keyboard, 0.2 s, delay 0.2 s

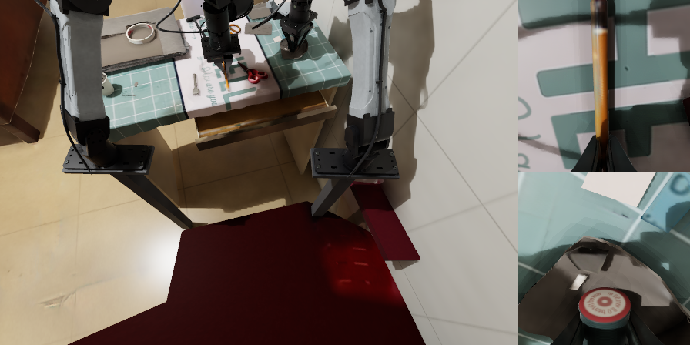R 115 507 692, 0 100 0, 66 0 75, 25. L -105 513 596, -3 100 9, 98 1 20, 7. Camera 957, 0 90 43, 100 0 0

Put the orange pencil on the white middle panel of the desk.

R> s1 z16 L> a2 s1 z17
